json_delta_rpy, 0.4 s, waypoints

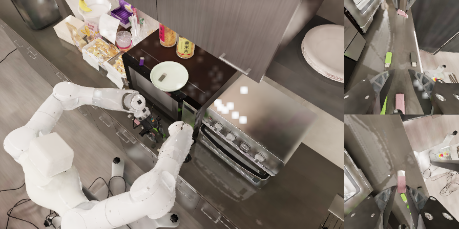R 488 -209 98, 11 3 -99, -92 39 -9, 19. L 483 -55 37, 1 -64 -77, -100 -3 1, 32. Camera 123 -486 1242, 37 35 -86, 69 -72 0

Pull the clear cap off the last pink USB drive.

{"right": {"position": {"x": 0.4, "y": 0.8, "z": 0.7}, "rotation": {"roll": 4.4, "pitch": 3.6, "yaw": -47.4}, "grip": 0.00}, "left": {"position": {"x": 0.2, "y": -0.1, "z": 0.2}, "rotation": {"roll": 0.1, "pitch": 0.0, "yaw": 0.0}, "grip": 0.44}}
